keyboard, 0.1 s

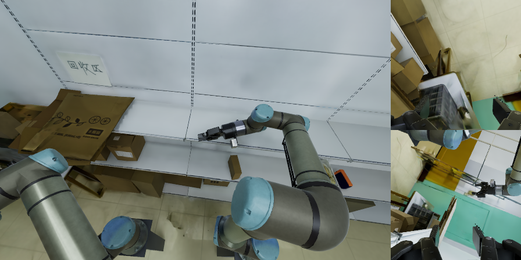R 42 576 443, -97 16 -18, -8 -92 -39, 50. L -655 552 197, -41 88 23, -46 2 -89, 87. Camera 1184, 2 76 65, 100 -3 0

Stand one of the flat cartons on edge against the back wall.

R> a7 w1 j1
